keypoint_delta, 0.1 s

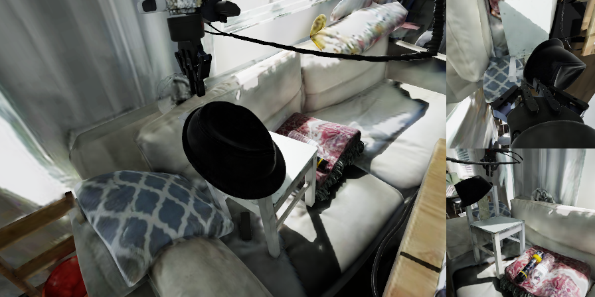R -81 288 515, 6 98 -21, 59 -20 -78, 22. Camera 842, -4 69 73, 100 6 0

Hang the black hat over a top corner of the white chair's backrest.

R511454495482508531527491471
